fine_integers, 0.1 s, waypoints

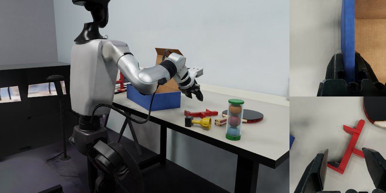R 290 -279 81, 69 5 -72, 2 -100 -6, 49. L 354 143 40, 44 -13 -89, -26 -97 2, 9. Camera -491 -902 317, 62 75 -23, 77 -64 0
28984,-27864,8110,-28560,133,-11515,4873,35359,14310,3950,29537,-3772,7144,874

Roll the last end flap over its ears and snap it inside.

28028,-35746,6937,-28820,314,-11615,4952,36051,14972,3931,29404,-4440,7218,0
